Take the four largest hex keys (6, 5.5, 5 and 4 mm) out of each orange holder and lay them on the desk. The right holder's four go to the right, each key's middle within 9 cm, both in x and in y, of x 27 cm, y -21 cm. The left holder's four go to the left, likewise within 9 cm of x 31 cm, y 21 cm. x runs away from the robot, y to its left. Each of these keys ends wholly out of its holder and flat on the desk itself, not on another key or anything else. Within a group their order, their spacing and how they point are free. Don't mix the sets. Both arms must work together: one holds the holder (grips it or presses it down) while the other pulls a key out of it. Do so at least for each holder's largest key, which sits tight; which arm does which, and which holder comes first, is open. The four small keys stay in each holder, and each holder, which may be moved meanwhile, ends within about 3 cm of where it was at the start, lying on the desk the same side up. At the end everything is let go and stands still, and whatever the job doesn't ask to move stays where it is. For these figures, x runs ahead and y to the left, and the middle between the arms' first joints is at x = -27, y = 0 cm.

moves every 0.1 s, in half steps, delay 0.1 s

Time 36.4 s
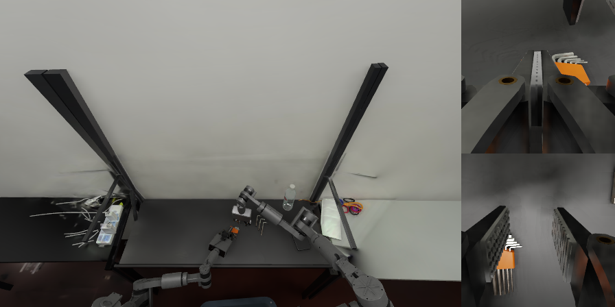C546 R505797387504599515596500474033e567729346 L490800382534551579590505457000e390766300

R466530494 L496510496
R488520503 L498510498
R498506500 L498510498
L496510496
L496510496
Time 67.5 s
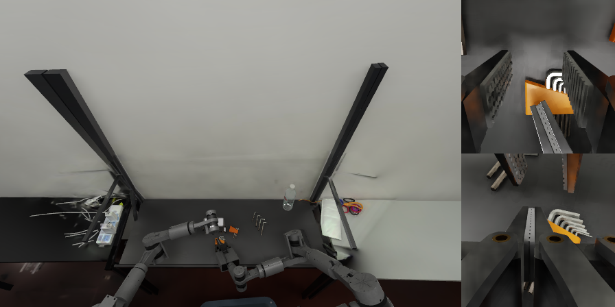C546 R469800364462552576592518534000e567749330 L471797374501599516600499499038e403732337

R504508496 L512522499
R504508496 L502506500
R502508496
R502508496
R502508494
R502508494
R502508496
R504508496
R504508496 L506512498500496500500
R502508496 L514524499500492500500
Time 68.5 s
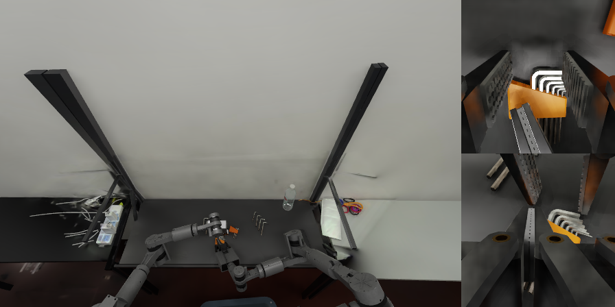C546 R469800364462552576592518534000e567749330 L473801373500599516600500500038e406734335

R502508494 L510518499500494500481
R502508494 L502506498500498500481
R502508496 L498500498500500500487
R502508496 L500500500500500500494
R504508496 L500500500500500500494
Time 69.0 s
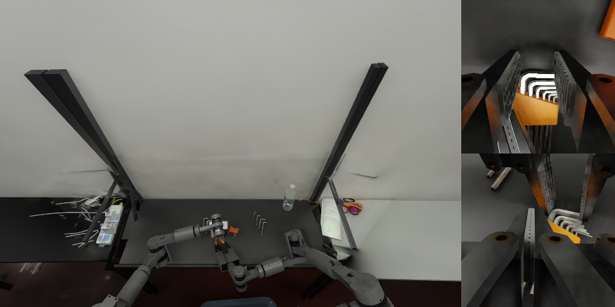C546 R469800364462552576592518534000e567749330 L474803373500599516600499503025e408735335

R504508496 L500500500500500500494
R502508494 L500500500500500500504
R502508494
R502508496
R502508496
R502508496
R502508494
R504508494
R504508496
R502508496 L500496502
R502508494 L500492506
R502508496 L501494522
R502508496 L502496536
R502508494 L501498544
R504508496 L501498548
R504508496 L501498548e513470515
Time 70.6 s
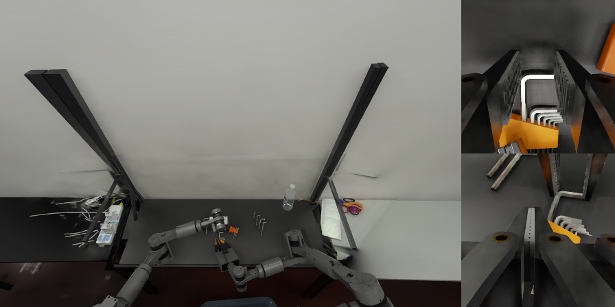C546 R469800364462552576592518534000e567749330 L474803381499599516600500502025e410731336

R502508494 L501498546e513470515
R502508496 L499496542
R502508496 L502496536
R504508496 L501486522
R504508494 L499474510
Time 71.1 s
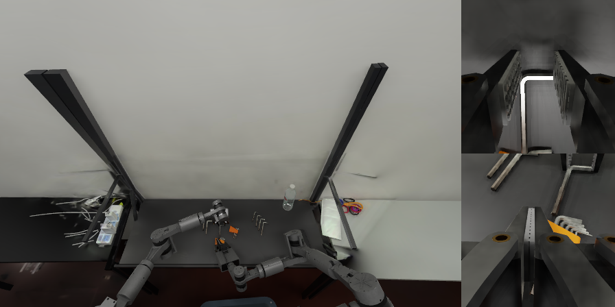C546 R469800364462552576592518534000e567749330 L474802392500599516600500503024e413726339

R502508494 L477476517
R502508496 L454480527
R502508496 L423488539
R504508496 L405496548
R504508494 L394500551
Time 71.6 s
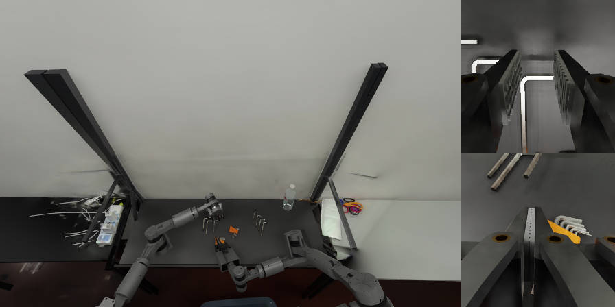C546 R469800364462552576592518534000e567749330 L463798398500599516600500502024e406723341

R502508494 L396500551
R502508496 L423514537
R502508496 L452526523
R504508496 L479526509
R502508494 L492522501
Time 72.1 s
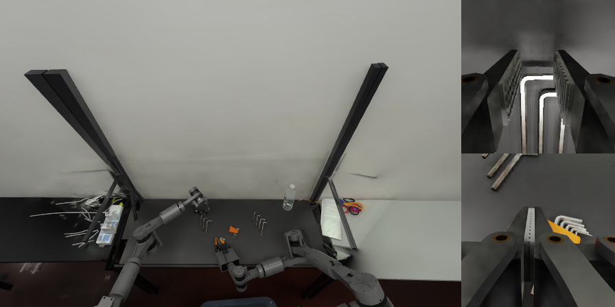C546 R469800364462552576592518534000e567749330 L445801408500599516600499503024e395723341

R502508494 L500514500
R502508496 L500508498
R504508496
R504508494
R502508496
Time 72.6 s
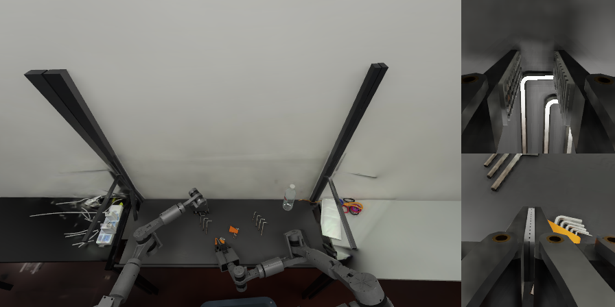C546 R469800364462552576592518534000e567749330 L444803408500599516600499503024e395724341

R502508496
R504508494
R502508494
R502508496
R504508496
R504508496 L500498502500500500514
R502508496 L500500500500500500509
R502508494 L500500500500500500507
R504508494
R504508496
R502508496
R502508496 L500486500
R502508496 L500472500
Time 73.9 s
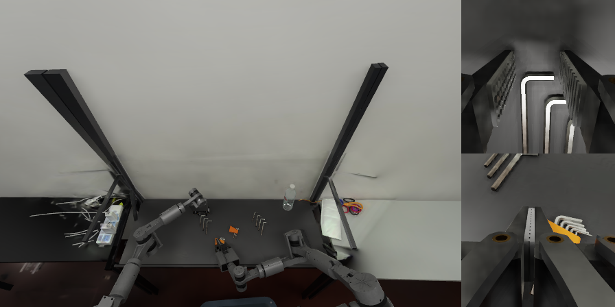C546 R469800364462552576592518534000e567749330 L444803408500599516600500503033e395724341

R502508496 L517466481
R504508494 L533466460
R504508494 L559480428500504498500
R502508496 L576494405
R502508496 L583502393500506500500
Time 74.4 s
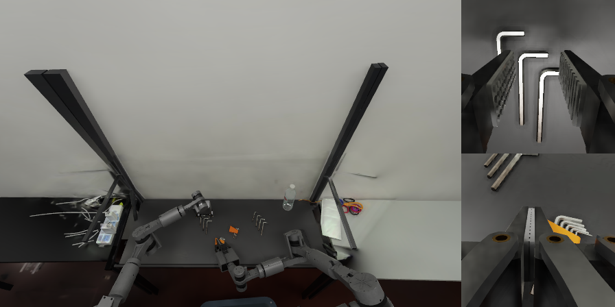C546 R469800364462552576592518534000e567749330 L453796397501599516600499503033e395724340

R502508496 L585502393500506500500
R502508496 L574502407e545538481
R502508494 L563502420500504500500e545534481
R504508496 L547518455
R504508496 L531532488
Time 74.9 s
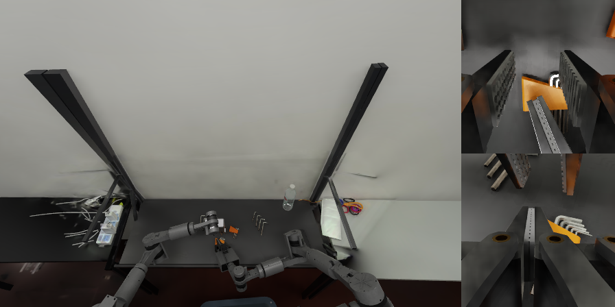C546 R469800364462552576592518534000e567749330 L471797373501599516600499499033e403732336

R502508494 L510522499
R502508494 L502506498
R502508496
R502508496
R504508496
R504508496
R502508494
R502508494
R502508496 L508514501
R504508496 L516528501498496500500
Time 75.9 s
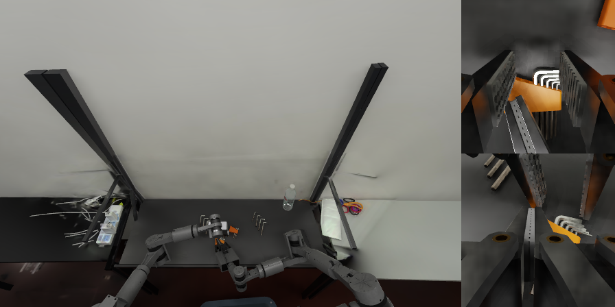C546 R469800364462552576592518534000e567749330 L474801372501599516600499499033e406734335

R504508496 L510518499498496500482
R502508496 L502504498500500500482
R502508496 L500500500500500500487
R504508496 L500500500500500500495
R504508494 L500500500500500500495
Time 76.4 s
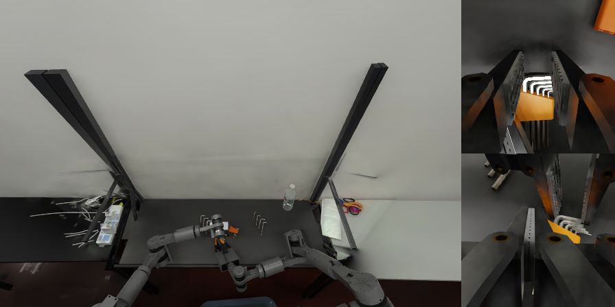C546 R469800364462552576592519534000e567749330 L475803373501599516600499500021e408735335

R502508494 L500500500500500500495
R502508496 L500500500500500500505
R504508496
R504508496
R502508496
R502508496
R504508496
R504508494
R502508494
R502508496 L500500500500500500514
R502508496 L500500500500500500511
R502508494 L500500500500500500508
R504508496
R504508496
R504508496
R502508496 L500500498
R502508494 L500500496
R504508494 L500502498500500500484
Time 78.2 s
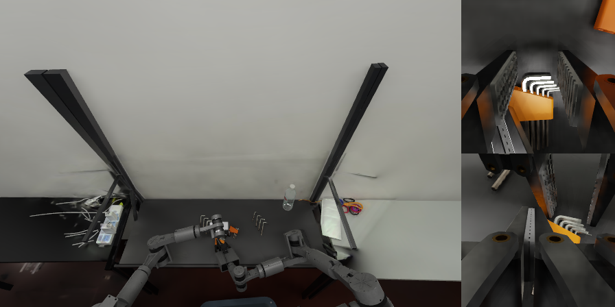C546 R469800364462552576592519534000e567749330 L476803372501599516600499500030e408735335

R504508496 L500500498500500500484
R502508496 L500500498500500500489
R502508496 L500500500500498500495
R502508496 L500500500500498500495
R504508496 L500500498500500500495
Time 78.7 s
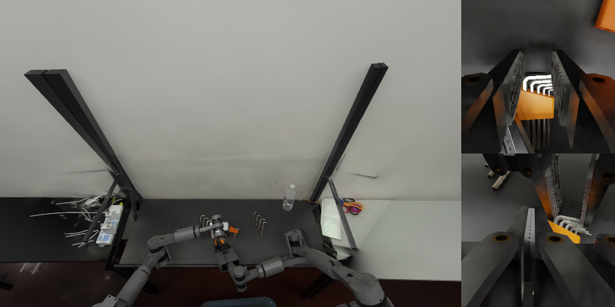C546 R469800364462552576592519534000e567749330 L475803372500599516600499501021e408735335

R504508496 L500500500500500500505
R502508496
R502508496
R504508496
R504508496
R504508494
R504508496
R502508496
R502508496 L500496502
R504508496 L500490506
R504508496 L501494522
R502508496 L500498536
R504508496 L499498546
R504508496 L499498548e509472515
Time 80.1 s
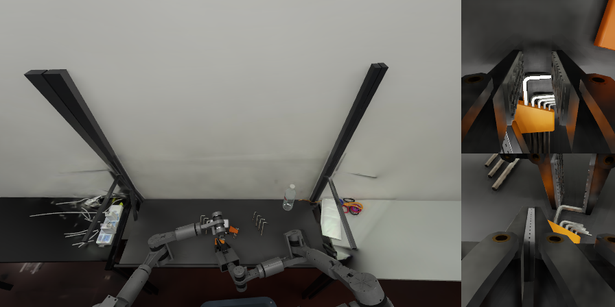C546 R469800364462552576592519534000e567749330 L475803377500599515600500500021e409732336

R504508496 L499496548e511470517
R502508494 L497496550
R502508494 L497498542
R504508496 L498498536
R504508496 L500486524
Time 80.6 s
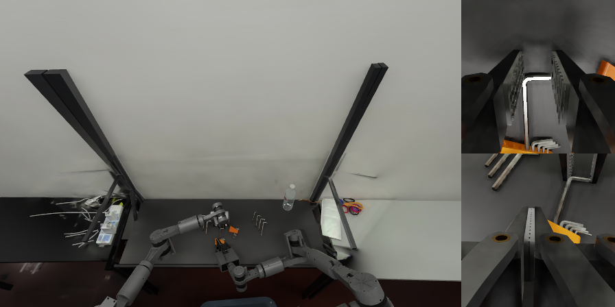C546 R469800364462552576592519534000e567749330 L475803388500599515600500501021e412727339

R504508496 L501474512
R494496500 L479474519500504500500
R486482503 L456480529
R490474501 L427488543500504500500
R498472500 L412496552500508500500
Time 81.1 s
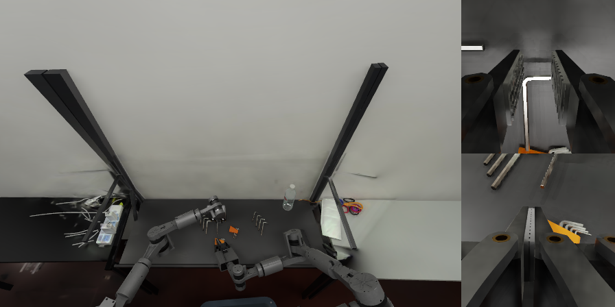C546 R469800364463554575593518533000e566747331 L469798394501599515600500498021e409723341

R510432495500498500540 L402500558500506500500
R521394491500498500540 L404500558500506500500
R537428482500500502540 L413500550500506500500
R556480474500500500540 L421500545
R545504479500500498530 L442512534500502502500
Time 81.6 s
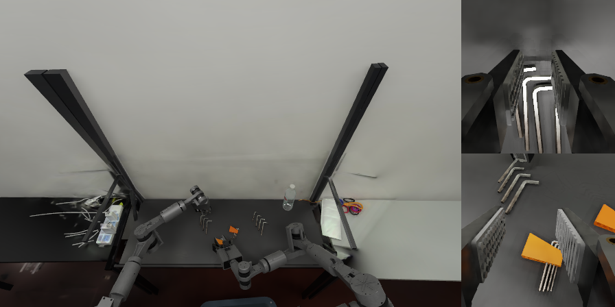C546 R474784360462555575592518533044e567743336 L446798409502599515600500492021e396721342

R525502488500500500520 L460524523500504502500
R512500495500500500507 L481526511
R504500498 L494522502
L498514500
L498506500
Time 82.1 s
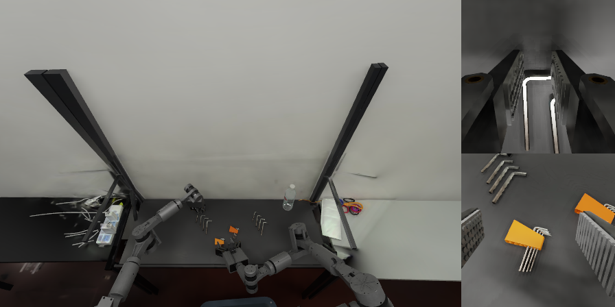C546 R480784358463555575593518533068e571744336 L439803413502599515600499491021e394722342

Re497488508 L500502500
Re497488508
hold
hold
hold
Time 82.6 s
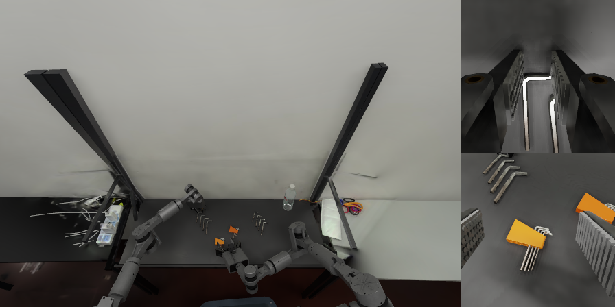C546 R479784357462555575592518533068e570743337 L439803413502599515600499491021e394722342

hold
L500500500500500500514
L500500500500500500510
L500500500500500500508
hold
hold
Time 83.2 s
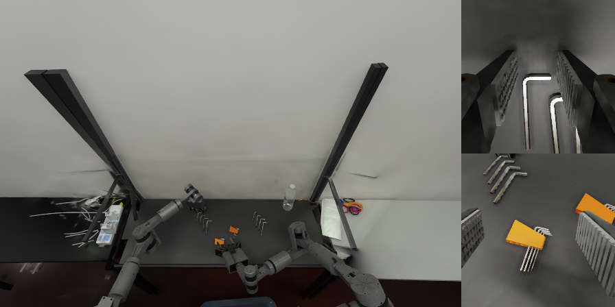C546 R480784358462555575592518533068e570743337 L439803413502599515600500491030e394721342

hold
L500484500
L500466500
L494418496502500498539
L489376489502500498539
L479418481502500500530
L472476472502500500511
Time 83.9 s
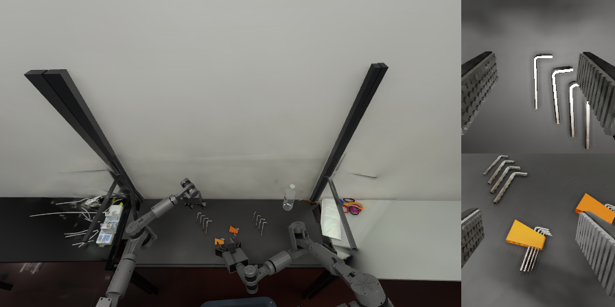C546 R480784358462555575592518533068e570743337 L437786411502599516600500490063e388716343

L474502474
L485502485
L494500494e496510496
hold
hold
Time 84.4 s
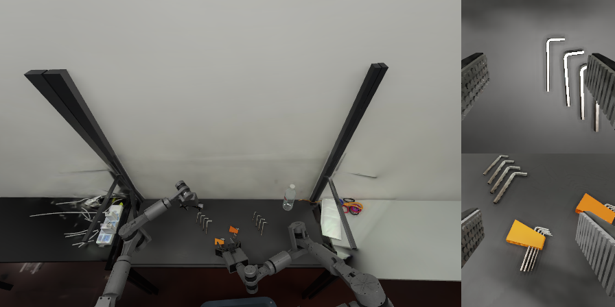C546 R480784358462555575592518533068e570743337 L432785406501599516600500490069e382717342

hold
hold
hold
hold
hold
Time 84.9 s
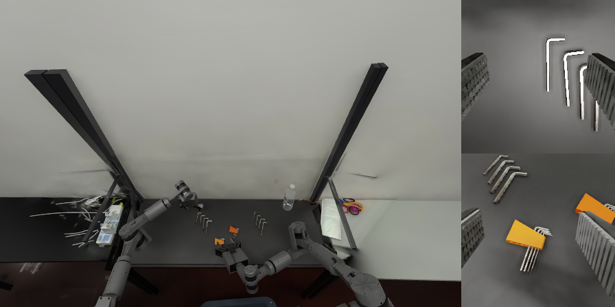C546 R480784358462555575592518533068e570743337 L433785406501599516600500490069e382717342

hold
hold
hold
hold
hold
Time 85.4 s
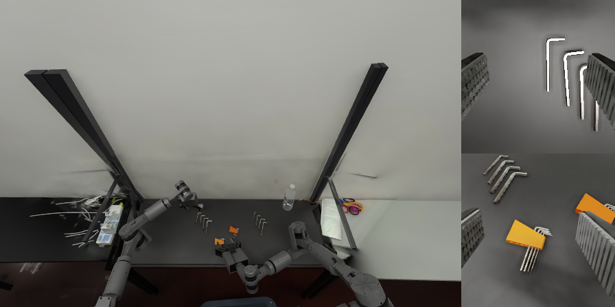C546 R480784358462555575592518533068e570743337 L433785406501599516600500490069e382717342

hold
hold
hold
hold
hold
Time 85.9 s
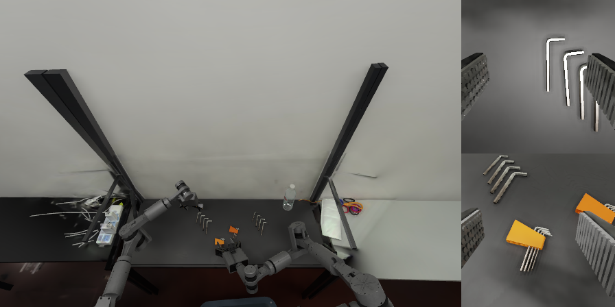C546 R480784358462555575592518533068e570743337 L433785406501599516600500490069e382717342

done
